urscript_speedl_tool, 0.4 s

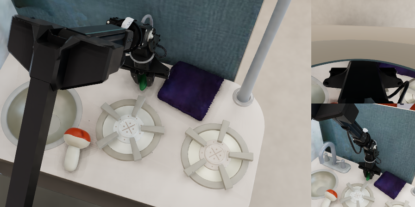R -23 697 396, 2 100 4, 96 -1 -26, 19. Camera 721, 0 90 44, 100 0 0

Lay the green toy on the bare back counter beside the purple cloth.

speedl(in_tool([0.000, 0.000, 0.013, 0.00, -0.02, 0.00]), a=5)
rq_move(95)
